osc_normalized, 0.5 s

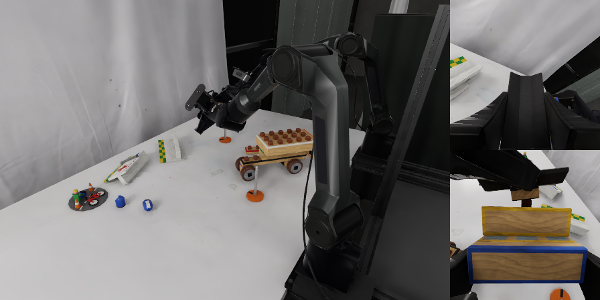R 450 -27 179, 34 72 -61, 93 -36 9, 95. L 472 53 208, 79 -59 -18, -30 -63 72, 43. Camera -47 715 497, 50 -73 -47, -83 -56 0

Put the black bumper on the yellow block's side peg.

[0.006, -0.009, -0.002, 0.000, 0.000, 0.000, -0.08, 0.067, 0.000, -0.045, 0.000, 0.000, 0.000, 1.00]
